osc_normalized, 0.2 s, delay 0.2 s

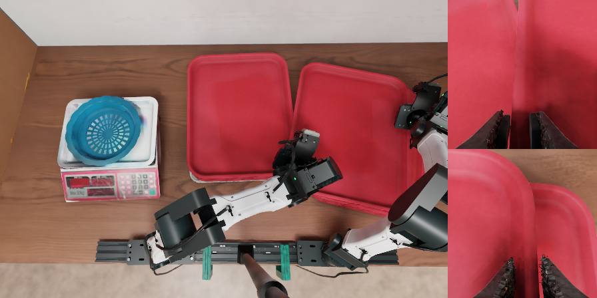R 416 -495 130, 66 -25 -71, -21 -97 15, 15. L 297 -130 146, 81 -7 -58, -22 -96 -18, 14. Camera 32 45 916, 31 2 -95, 1 -100 -2

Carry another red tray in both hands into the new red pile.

[-0.052, -0.167, -0.015, 0.004, -0.001, -0.023, 1.00, -0.018, -0.159, -0.010, 0.000, -0.003, -0.023, 1.00]
